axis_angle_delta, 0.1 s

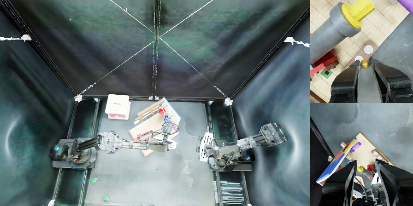R 37 -259 238, 42 13 -90, -89 24 -38, 30. L 83 -71 70, 41 -5 -91, -18 -98 -3, 15. Camera -209 9 1248, 44 -1 -90, 2 -100 2

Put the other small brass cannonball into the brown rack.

right position: -0.3 0.2 -0.5; rotation: -0.94 -0.06 0.33 1.5; gripper: 3.1
left position: 1.3 -1.1 0.1; rotation: -0.51 -0.17 0.84 2.9; gripper: 0.0
